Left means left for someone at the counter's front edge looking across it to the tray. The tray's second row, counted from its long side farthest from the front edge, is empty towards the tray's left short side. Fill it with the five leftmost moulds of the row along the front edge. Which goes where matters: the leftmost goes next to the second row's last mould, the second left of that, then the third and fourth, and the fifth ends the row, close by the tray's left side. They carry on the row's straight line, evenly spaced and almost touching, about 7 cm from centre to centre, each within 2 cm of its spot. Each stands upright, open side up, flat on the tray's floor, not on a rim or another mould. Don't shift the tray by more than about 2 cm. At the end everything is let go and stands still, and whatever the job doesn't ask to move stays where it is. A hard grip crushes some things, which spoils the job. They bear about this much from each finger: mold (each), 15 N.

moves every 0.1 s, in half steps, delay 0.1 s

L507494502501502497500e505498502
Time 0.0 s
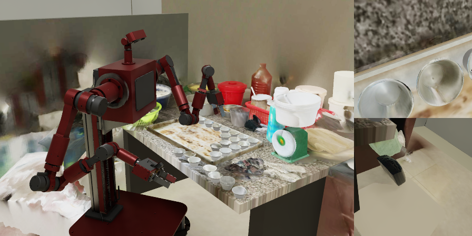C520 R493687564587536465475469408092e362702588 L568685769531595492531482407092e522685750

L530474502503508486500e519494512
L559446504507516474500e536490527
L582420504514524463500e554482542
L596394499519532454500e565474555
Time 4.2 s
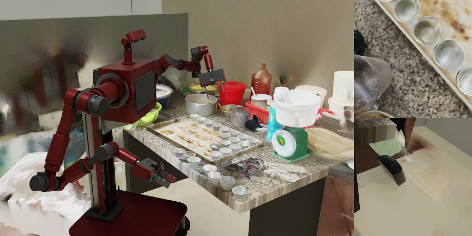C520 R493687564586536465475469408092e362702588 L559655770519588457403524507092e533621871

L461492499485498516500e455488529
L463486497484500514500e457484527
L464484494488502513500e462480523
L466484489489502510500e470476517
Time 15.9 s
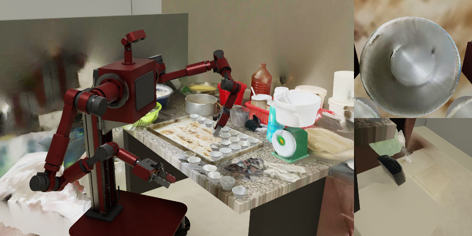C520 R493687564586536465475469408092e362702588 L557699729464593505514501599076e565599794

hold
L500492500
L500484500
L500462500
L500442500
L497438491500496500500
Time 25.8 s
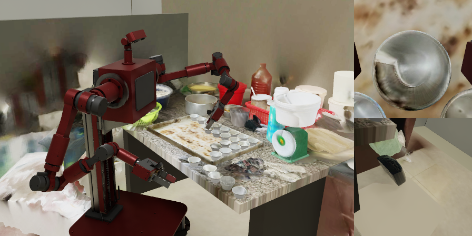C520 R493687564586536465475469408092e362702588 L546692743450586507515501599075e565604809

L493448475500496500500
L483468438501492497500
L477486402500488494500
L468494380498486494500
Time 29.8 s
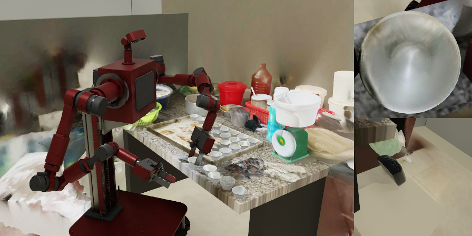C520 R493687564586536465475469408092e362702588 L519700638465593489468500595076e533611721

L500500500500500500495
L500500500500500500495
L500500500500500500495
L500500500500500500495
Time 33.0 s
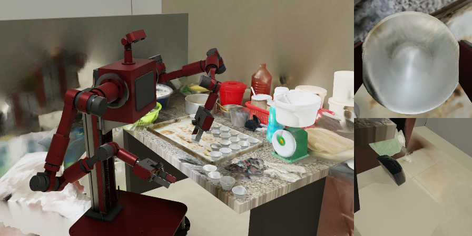C520 R493687564586536465475469408092e362702588 L524684678463593495484499599061e554589755

L523498647500514500500
L524498647498514501500
L526498644498514501500
L522498645500514500500
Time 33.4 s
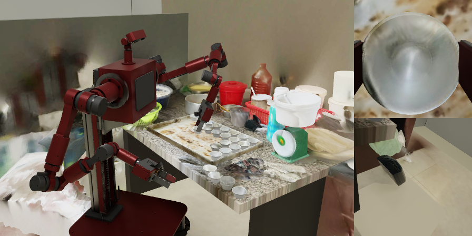C520 R493687564586536465475469408092e362702588 L528684710463593499497500600061e561586782

L524498645500514500500
L523498647500514500500
L522502635500512500500
L521506625500512500500
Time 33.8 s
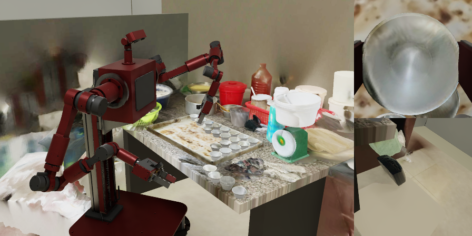C520 R493687564586536465475469408092e362702588 L533684741464593503509500600061e561587810

L515512586500508500500
L507518548
L501518521
L501514504
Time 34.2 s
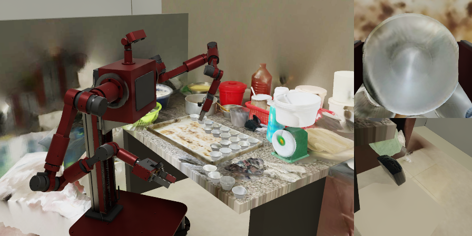C520 R493687564586536465475469408092e362702588 L536687757464593505514500599061e558591826

L500506500
hold
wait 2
L500510500
L500518500
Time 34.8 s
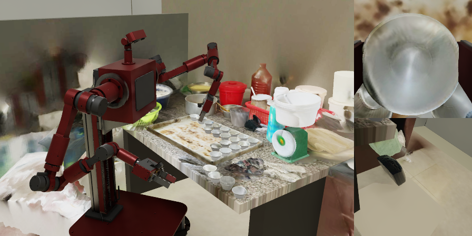C520 R493687564586536465475469408092e362702588 L536688758464593505514500599061e559592826

L497528499
L497536499
L500534500
L500532500
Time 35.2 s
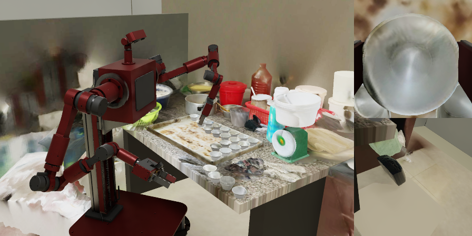C520 R493687564586536465475469408092e362702588 L536694757464593505514500599061e560595825

L500522500
L498514501
L500508500
hold
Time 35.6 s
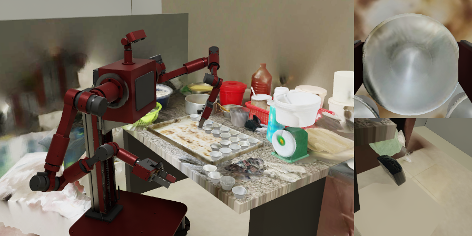C520 R493687564586536465475469408092e362702588 L536699757464593505514500599061e560598825

hold
hold
L498500501500502500514
L500500500500502500514
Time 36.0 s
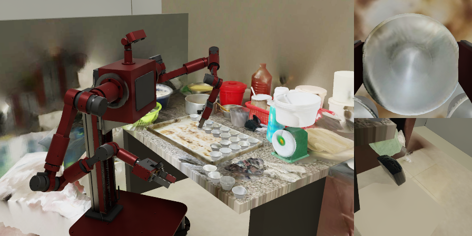C520 R493687564586536465475469408092e362702588 L536699757464593505514500599066e561598824

hold
hold
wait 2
L500492500
L500484500
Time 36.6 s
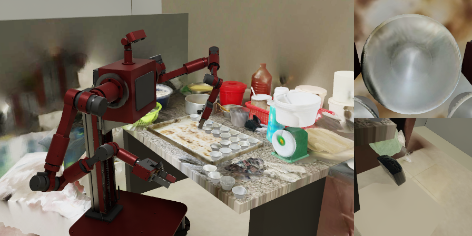C520 R493687564586536465475469408092e362702588 L536699757464593505515500599075e560598824

L500460500
L500440500
L501440487498496501500
L501444474498490501500
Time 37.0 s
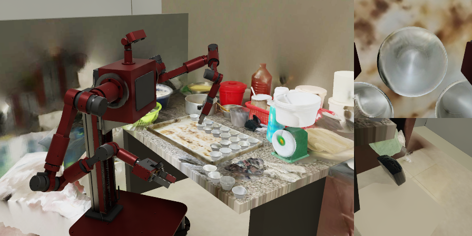C520 R493687564586536465475469408092e362702588 L535690757464593505514500599075e559593824

L503464433499476498500
L504484396499464498500
L500496374500460500500
L500500361500454500500
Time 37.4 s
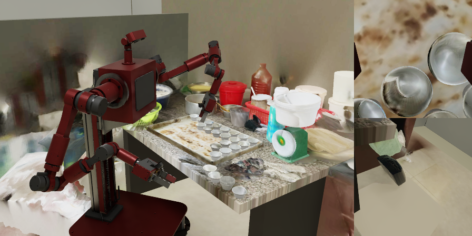C520 R493687564586536465475469408092e362702588 L536683740464593497493500600075e560587815

L500500357500454500500
L503500358500454500500
L502500356500454500500e489474383
L500500357500454500500e482474381
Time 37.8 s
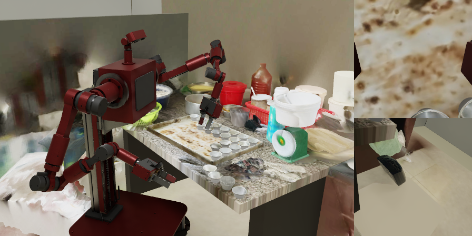C520 R493687564586536465475469408092e362702588 L537683709467593484457500590075e561583792

L500500357500454500500
L500502357500454500500
L500502357502454499500
L500500357500454500500
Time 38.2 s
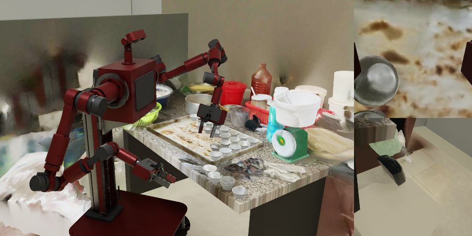C520 R493687564586536465475469408092e362702588 L538683678475593474427499568075e555579767

L500500357499454498500
L500502357501454497500
L500502355500454500500
L498502356500452500500
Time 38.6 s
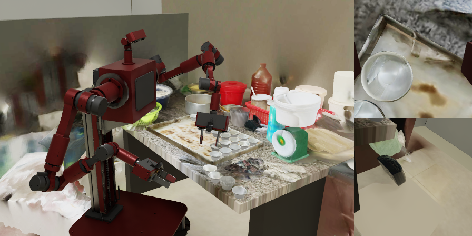C520 R493687564586536465475469408092e362702588 L539683646486593466407499536075e542580741

L500504368499456498500
L499506377499460498500
L496514414500474500500e445572433
L493522452500486500500e471562462
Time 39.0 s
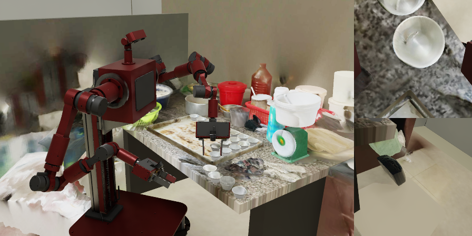C520 R493687564586536465475469408092e362702588 L539684619498593464400500505075e526590719

L496520482501494502500
L499512496
L498506501
L500502500
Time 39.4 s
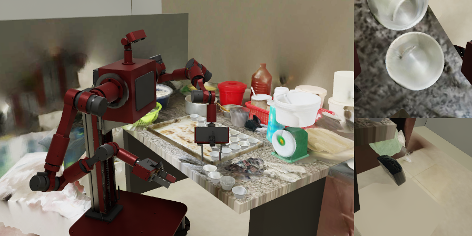C520 R493687564586536465475469408092e362702588 L539687615499593464400499500075e523598715

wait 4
L498510501500500500506
L496520500500500500506
L496532500
L496542501
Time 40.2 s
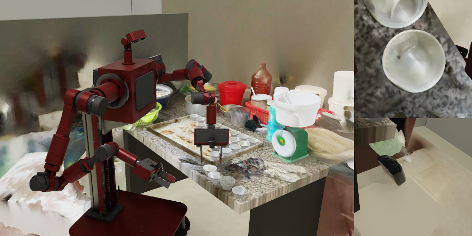C520 R493687564586536465475469408092e362702588 L538690616499593464400499500081e523599715

L498542501
L498538501
L498528501
L500518500
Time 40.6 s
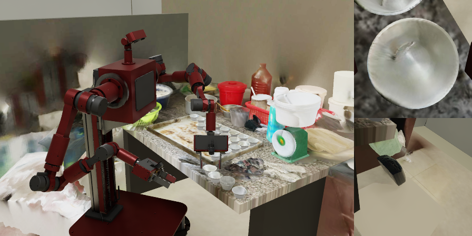C520 R493687564586536465475469408092e362702588 L538698616499593464400499500081e523604714

L500508500
hold
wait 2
L500500500500500500495
L500500500500500500495
